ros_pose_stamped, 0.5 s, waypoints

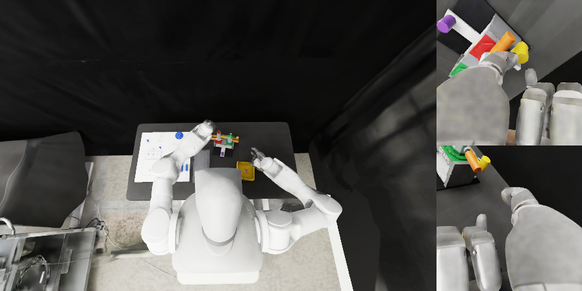R 456 -227 145, 78 59 -21, 24 2 97, 38, tips -43 -71 200, -41 -117 198, -19 -77 100, 0 -79 94, 19 -84 81. L 599 40 131, 2 9 -100, 98 -19 0, 21, tips -41 83 194, -39 110 195, -17 76 101, 2 78 95, 22 81 85. Camera 48 -4 1268, 37 0 -93, -1 -100 -1
right_pose: {position: {x: 0.4564, y: -0.2266, z: 0.1447}, orientation: {x: 0.392, y: 0.671, z: 0.579, w: 0.244}}
right_gripper: {position: 0.0381}
right_thumb: {thumb_x: -0.0435, thumb_y: -0.0714, thumb_z: 0.1997}
right_index: {index_x: -0.0406, index_y: -0.1166, index_z: 0.1983}
right_middle: {middle_x: -0.0189, middle_y: -0.0767, middle_z: 0.0998}
right_ring: {ring_x: -0.0002, ring_y: -0.0791, ring_z: 0.0938}
right_little: {little_x: 0.0193, little_y: -0.0842, little_z: 0.0813}
left_pose: {position: {x: 0.5993, y: 0.0396, z: 0.1311}, orientation: {x: -0.769, y: -0.637, z: -0.034, w: 0.029}}
left_gripper: {position: 0.0210}
left_thumb: {thumb_x: -0.0413, thumb_y: 0.0832, thumb_z: 0.1944}
left_index: {index_x: -0.0394, index_y: 0.1105, index_z: 0.1950}
left_middle: {middle_x: -0.0165, middle_y: 0.0762, middle_z: 0.1013}
left_ring: {ring_x: 0.0019, ring_y: 0.0781, ring_z: 0.0948}
left_little: {little_x: 0.0216, little_y: 0.0809, little_z: 0.0849}

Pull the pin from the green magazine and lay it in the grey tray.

right_pose: {position: {x: 0.5222, y: -0.1441, z: 0.1091}, orientation: {x: 0.425, y: 0.599, z: 0.590, w: 0.334}}
right_gripper: {position: 0.0412}
right_thumb: {thumb_x: -0.0434, thumb_y: -0.0716, thumb_z: 0.1997}
right_index: {index_x: -0.0403, index_y: -0.1159, index_z: 0.1982}
right_ring: {ring_x: -0.0002, ring_y: -0.0790, ring_z: 0.0939}
left_pose: {position: {x: 0.5993, y: 0.0392, z: 0.1308}, orientation: {x: -0.768, y: -0.639, z: -0.033, w: 0.029}}
left_gripper: {position: 0.0228}
left_index: {index_x: -0.0394, index_y: 0.1104, index_z: 0.1949}
